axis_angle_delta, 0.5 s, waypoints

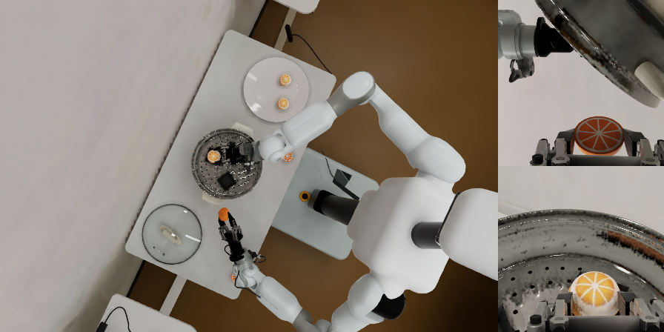R 674 60 181, 65 40 -65, 53 -85 0, 47. L 523 249 264, 69 -69 24, 63 39 -67, 53. Camera 511 78 1466, 1 -4 -100, -89 -45 1

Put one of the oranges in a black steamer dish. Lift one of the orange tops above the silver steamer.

right position: 0.1 0.0 0.1; rotation: -0.61 -0.79 -0.05 0.2; gripper: 7.6
left position: 0.0 0.0 0.0; rotation: 0.35 0.27 -0.90 0.1; gripper: 4.3
